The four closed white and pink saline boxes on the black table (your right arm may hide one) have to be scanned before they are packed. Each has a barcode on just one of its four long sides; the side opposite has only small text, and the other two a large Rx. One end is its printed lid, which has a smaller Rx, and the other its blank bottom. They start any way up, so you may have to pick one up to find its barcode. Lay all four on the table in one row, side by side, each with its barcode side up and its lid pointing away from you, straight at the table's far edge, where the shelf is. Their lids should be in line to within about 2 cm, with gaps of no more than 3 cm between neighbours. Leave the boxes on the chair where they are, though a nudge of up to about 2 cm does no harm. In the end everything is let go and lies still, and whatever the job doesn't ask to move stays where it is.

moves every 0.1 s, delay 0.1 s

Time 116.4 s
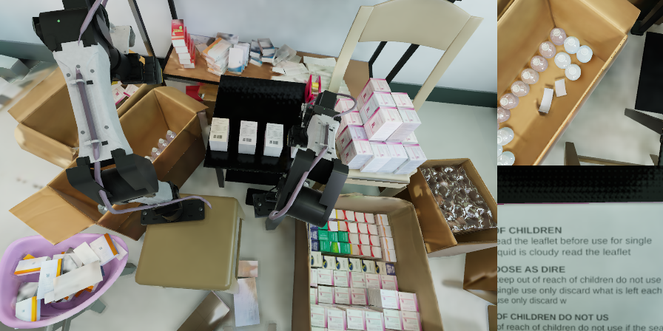C565 R555684358503595532600500491054 L431624368498588547600499508094

R498514496
R498514495
R498513495
R498511495498500502522
R498508496498500501522
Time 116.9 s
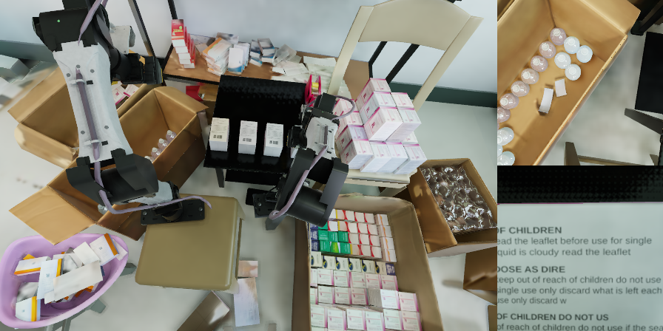C565 R555687358503595532600500490065 L431624368498588547600499508094

R498507496498500501518
R497507495497499502500
R497507495497499502500
R497507495497499502500
R496499493497499502500
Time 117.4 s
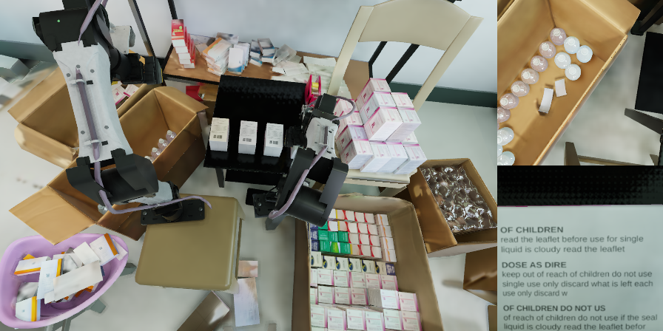C565 R556687358504594533599500490075 L431624368498588547600499508094

R496492490497499502500
R496479489
R499465494
R515459500501498502500
R529462502498498506500
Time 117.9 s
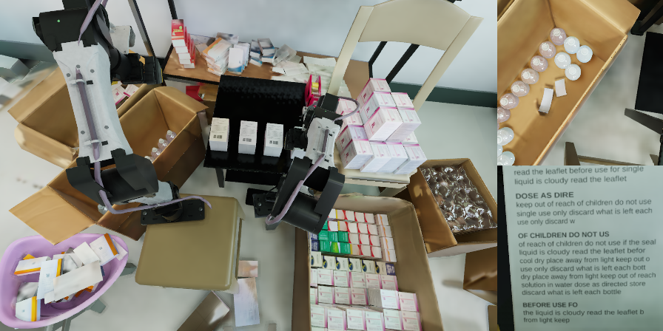C565 R557678352501597526599503485075 L431624368498588547600499508094

R536460510496496511500
R533458517496492516500
R528474522496490516460
R523491523495490515460
R513517515492490513460
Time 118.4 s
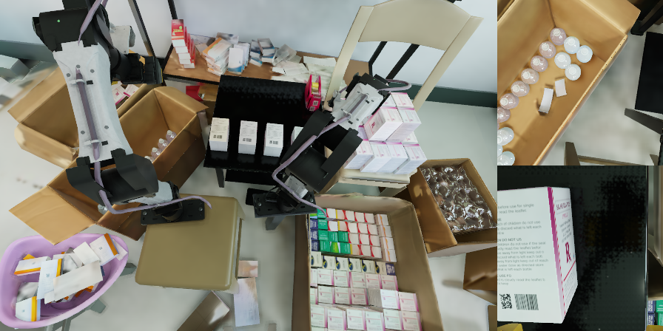C565 R571668356484598514597519485035 L431624368498588547600499508094

R508530510492492510465
R506534506492493507477
R503536504494495505500
R500541501495495504500
R496529498496496503500
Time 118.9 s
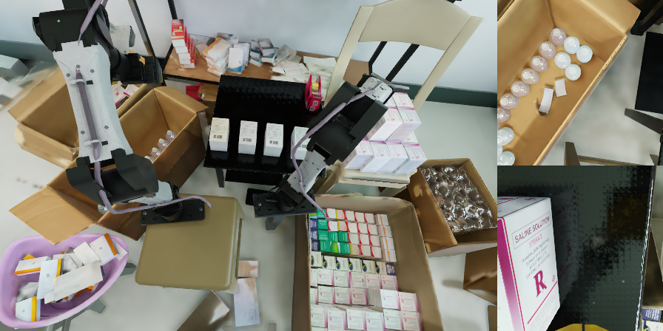C565 R575682359474597504596526488000 L431624368498588547600499508094

R491527494496496503500
R491526496498497502500
R490526496497497503500
R489524495496497503500
R485516496497497503500
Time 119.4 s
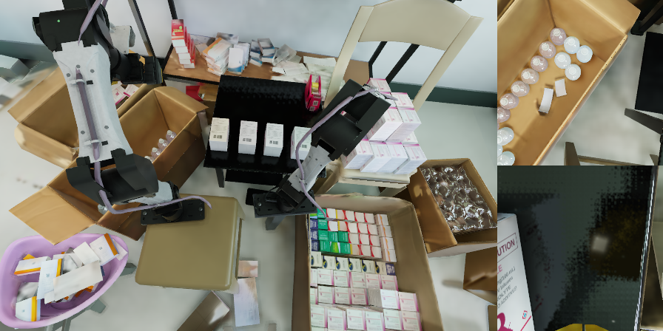C565 R574692359473596502596527488000 L431624368498588547600499508094

R480510497497498502500
R472506498498498502500
R467503500
R464499501
R463497502
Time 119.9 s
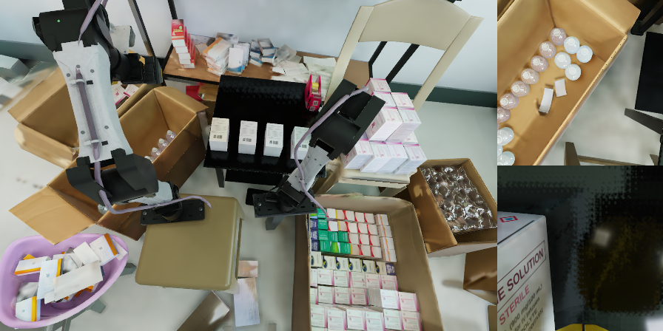C565 R565694358473596499596527492000 L431624368498588547600499508094

R461498502500502502500
R460499502499503503500
R460499502499503503500
R460500501499503503500
R459499500500503504500
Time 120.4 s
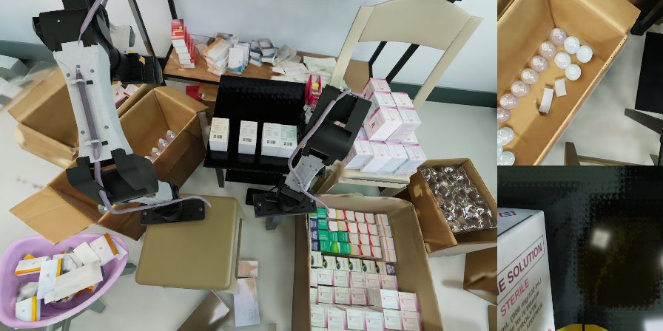C565 R551694360475597499597525492000 L431624368498588547600499508094

R459499500500503504500
R464499499499503504500
R467499499499503504500
R474500498499503504500
R477499498499503504500
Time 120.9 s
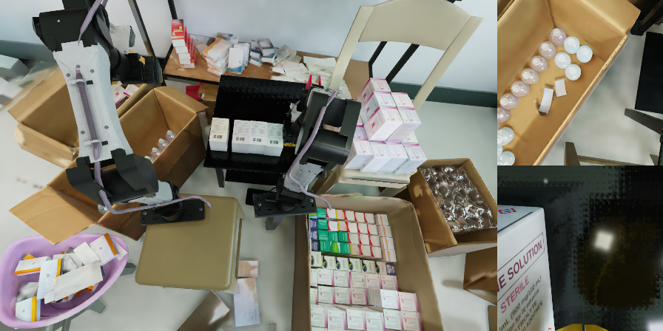C565 R541694361475597499596525491000 L431624368498588547600499508094

R482499497499502504500
R485499497499501504500
R493495497500501504500
R500491496500500504500
R505477498500499504500
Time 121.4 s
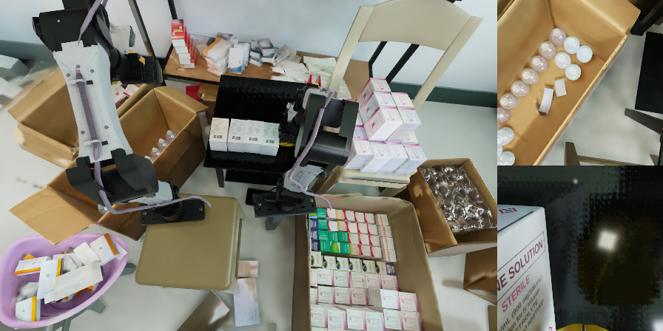C565 R540693361474597499596525489000 L431624368498588547600499508094

R509464500501499503500
R506445509505498501500
R500433512508497500500
R485432512512498496540
R472435510515499493540
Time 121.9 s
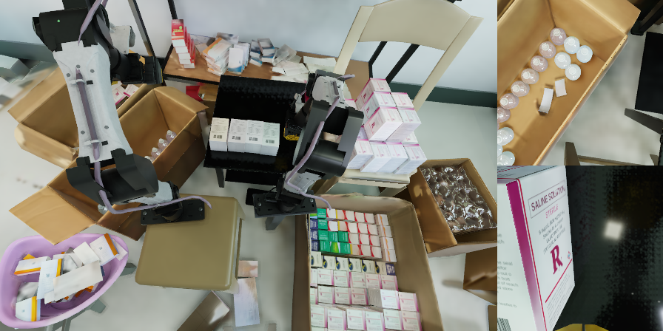C565 R541673360474597500596526488017 L431624368498588547600499508094

R457442505515502491540
R453447503516506489540
R450452501516509487540
R451455500517512486526
R459460501517513487510
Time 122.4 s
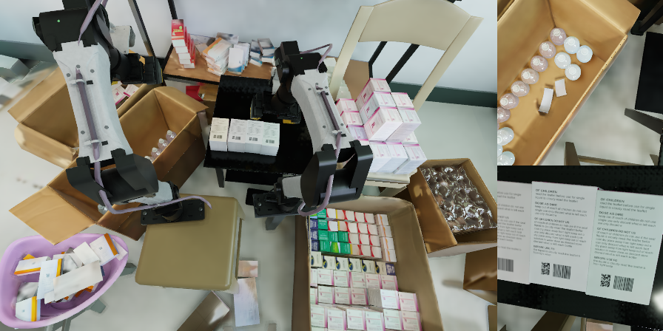C565 R518651360486597521599515502091 L431624368498588547600499508094

R467464503517515487500
R478472505514514489500
R484478508512512491500
R493485507509510493500
R496487506508507495500
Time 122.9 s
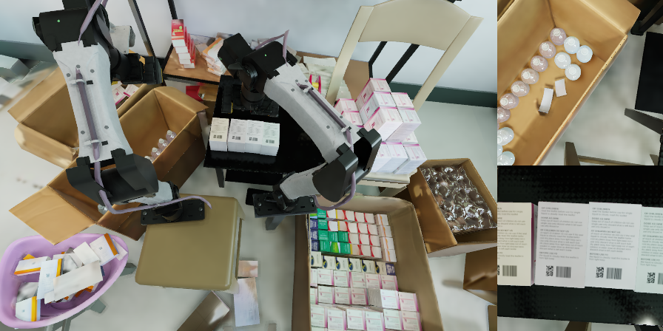C565 R505641360500593537600502494094 L431624368498588547600499508094

R499491504505505497500
R500493504504504498500
R501495503503502498500
R500496502
R499496501
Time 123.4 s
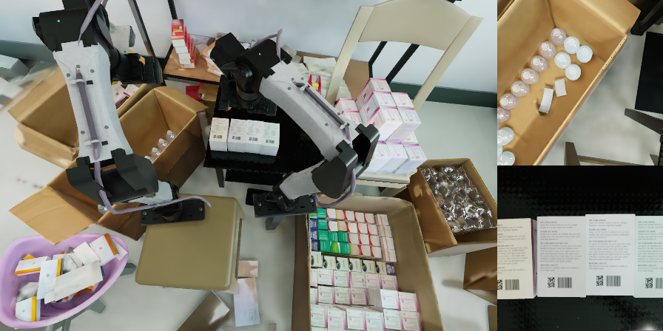C565 R506641361502592539600501491094 L431624368498588547600499508094

R499496501
R499496501
R499496501
R499496501
R499496501
R499496501
R499496501
R500497501
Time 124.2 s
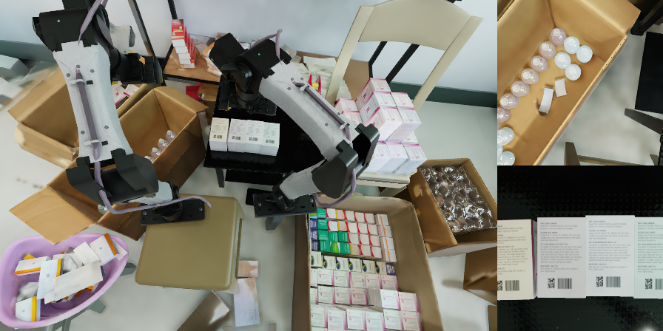C565 R505640361503592540600501491094 L431624368498588547600499508094

R500498501
hold
hold
hold
hold
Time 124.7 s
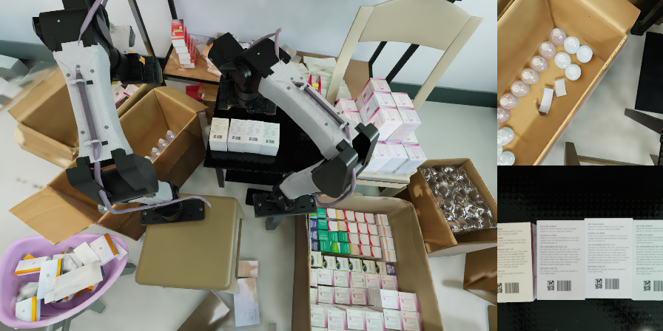C565 R505640361503591541600500491094 L431624368498588547600499508094

hold
hold
hold
hold
hold
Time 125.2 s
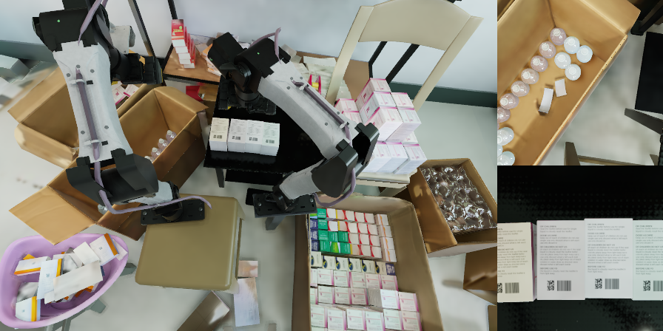C565 R505640361504591541600500491094 L431624368498588547600499508094

hold
hold
hold
hold
hold
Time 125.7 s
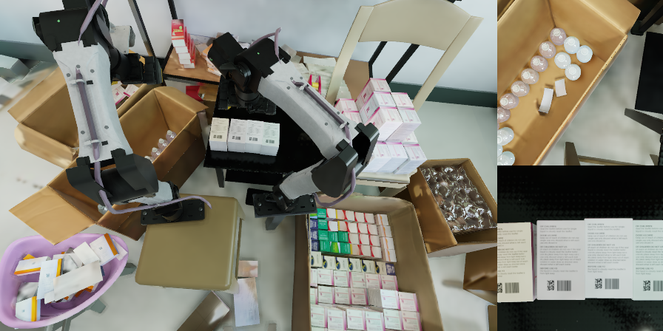C565 R505640361504591541600500491094 L431624368498588547600499508094

done
